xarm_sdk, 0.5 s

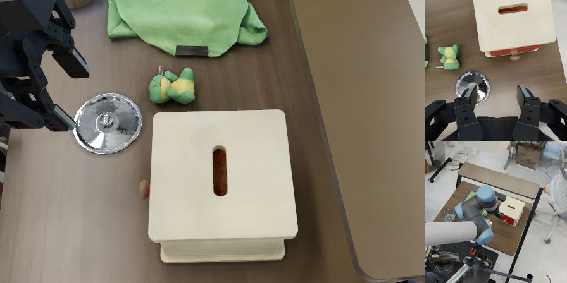R 506 -173 190, 24 -4 -97, -18 -98 -1, 52. Camera 628 -414 541, 3 45 -89, 100 -7 0
arm.set_servo_cartesian([505.9, -172.9, 189.6, -179.5, -14.1, -10.5])
arm.set_gripper_position(517)

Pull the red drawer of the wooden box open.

arm.set_servo_cartesian([551.2, -220.1, 139.4, -179.9, -17.7, -2.3])
arm.set_gripper_position(520)
